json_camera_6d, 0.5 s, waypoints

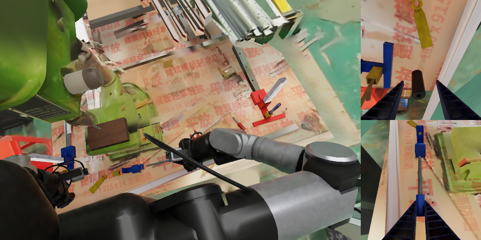R -28 162 784, -67 38 64, -22 -92 31, 16. L -443 290 766, 3 43 90, 50 78 -39, 62. Camera 843, -11 -29 -95
{"right": {"position": [-0.028, 0.162, 0.784], "rotation": [-0.714, -0.068, -0.697, -0.218, -0.924, 0.314], "gripper": 0.016}, "left": {"position": [-0.443, 0.290, 0.766], "rotation": [0.868, -0.458, 0.192, 0.496, 0.776, -0.389], "gripper": 0.062}}

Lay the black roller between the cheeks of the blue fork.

{"right": {"position": [-0.028, 0.162, 0.784], "rotation": [-0.713, -0.068, -0.698, -0.219, -0.924, 0.314], "gripper": 0.000}, "left": {"position": [-0.473, 0.303, 0.765], "rotation": [0.807, -0.432, 0.402, 0.562, 0.771, -0.300], "gripper": 0.063}}
